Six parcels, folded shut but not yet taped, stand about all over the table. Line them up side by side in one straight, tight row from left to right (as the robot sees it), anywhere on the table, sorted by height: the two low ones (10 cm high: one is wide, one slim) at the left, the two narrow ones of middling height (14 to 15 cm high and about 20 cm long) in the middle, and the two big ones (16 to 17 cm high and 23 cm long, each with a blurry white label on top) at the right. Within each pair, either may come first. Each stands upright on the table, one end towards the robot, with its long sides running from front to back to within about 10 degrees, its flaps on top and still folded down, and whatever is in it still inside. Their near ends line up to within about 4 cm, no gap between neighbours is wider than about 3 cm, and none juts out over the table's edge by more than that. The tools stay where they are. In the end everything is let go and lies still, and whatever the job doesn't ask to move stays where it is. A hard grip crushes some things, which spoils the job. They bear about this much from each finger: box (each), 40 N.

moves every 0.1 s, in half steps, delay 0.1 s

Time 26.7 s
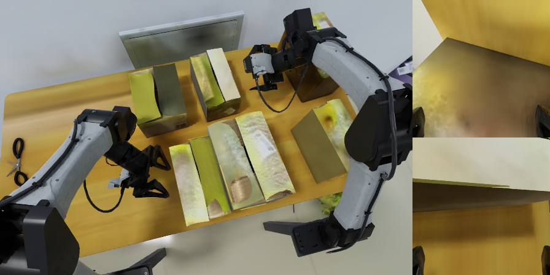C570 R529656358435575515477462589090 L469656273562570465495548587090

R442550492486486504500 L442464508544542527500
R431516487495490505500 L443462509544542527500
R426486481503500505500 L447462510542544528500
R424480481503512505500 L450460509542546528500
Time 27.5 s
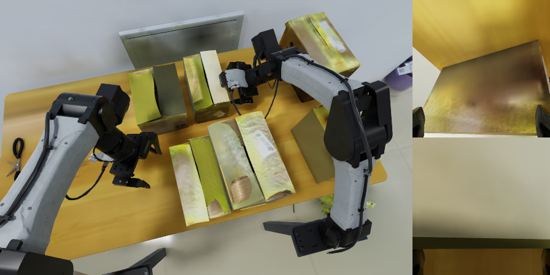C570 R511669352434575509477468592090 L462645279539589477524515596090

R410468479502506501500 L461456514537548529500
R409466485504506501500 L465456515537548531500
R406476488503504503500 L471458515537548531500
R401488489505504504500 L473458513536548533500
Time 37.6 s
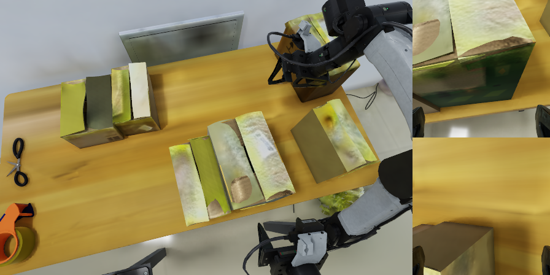C570 R548631336455588512589543515090 L537641247481559578598511516090

R564476493491516516500 L486586527496478507500
R562474493493516517500 L485576546496478507500
R560468492494520515500 L474548557495484509500
R562462493494524515500 L467520559495488511500
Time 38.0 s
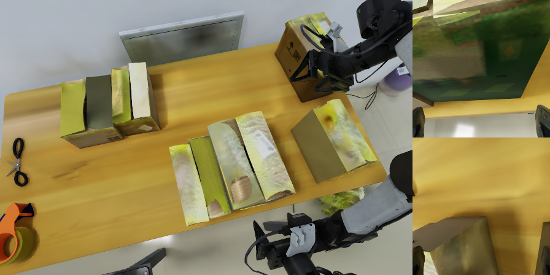C570 R562630334451586510587550498090 L537653251471558576596515524090

R557460491495530511500 L465506557495498509500
R554456494495534509500 L465504559495504509500
R549460489492538506500 L460494568495510509500
R547464486490540506500 L457474577498512506500
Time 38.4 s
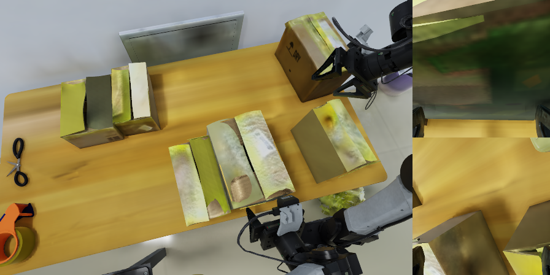C570 R574627331449585512582552478090 L534658259469559575595517527090

R546472484488542505500 L450470590499512510500
R545478480487544503500 L447472591498512514500
R547488474484546504500 L450474590500514515500
R549496468480546505500 L453478586500514515500
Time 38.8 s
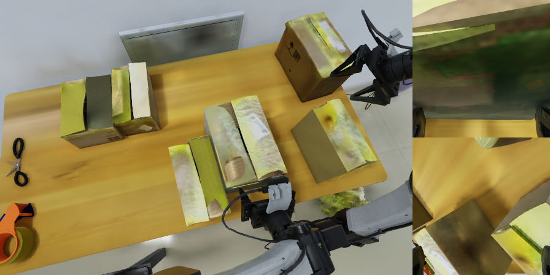C570 R582624328451585518574552457090 L530658272474560575596514523090

R552504465478546504500 L453478586500514516500
R552506465478544504500 L453480585498514516500
R554510463479544502500 L453480585498514516500
R555510461481544503500 L454482583496514513500
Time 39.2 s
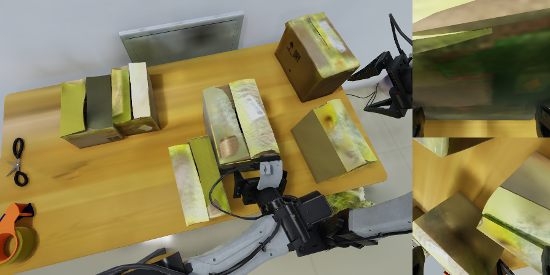C570 R591624323453586521558548435090 L526657285477559578597514518090

R550514462481540503500 L460486582494512513500
R543514466482534503500 L467484580495508511500
R535516470484528504500 L475484582495504509500
R530518473484524504500 L481484588498502506500
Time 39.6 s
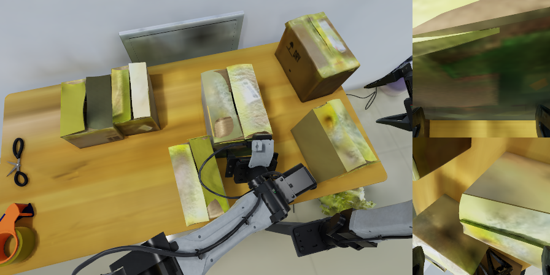C570 R599626317455586523541543419090 L522656297477559577597518515090

R525516476486520504500 L487494592
R521516477489518503500 L483508591496502505500
R516514480491514502500 L483514589494502507500
R513512483491510502500 L483514591495502505500
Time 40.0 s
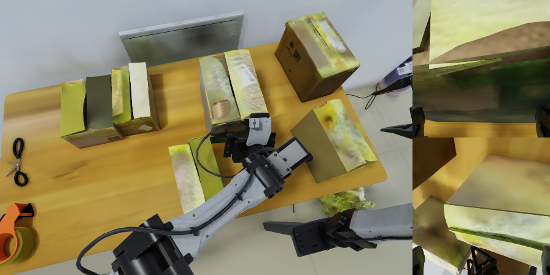C570 R604628313455586522529538412090 L521654311477558578597518516090

R511508489494508500500 L483514591495502505500
R511508491496506501500 L481512590495502505500
R507508491 L481512582495502505500
R505504495 L481514574495502505500
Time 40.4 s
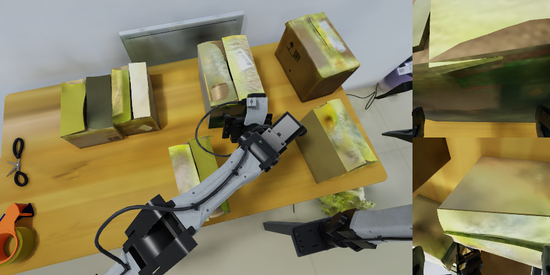C570 R605630311454586522524536410090 L519653326475558578597518517090

L483518553495502505500
L485518539495504505500
L486516527493504502500
L487516523493504502500
